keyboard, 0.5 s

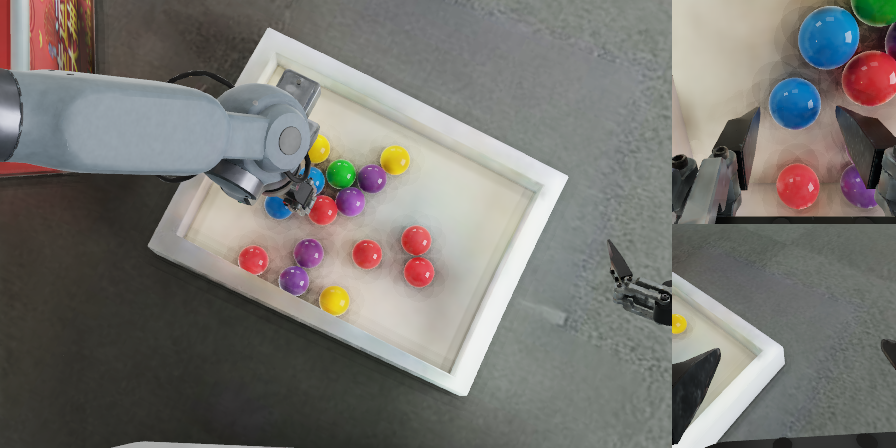R 340 947 174, -18 58 80, 97 -1 23, 101. L -71 1116 245, 0 100 0, 89 0 -45, 50. Camera 1188, 0 98 19, 100 0 0

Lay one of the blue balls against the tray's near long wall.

L> f19 x18
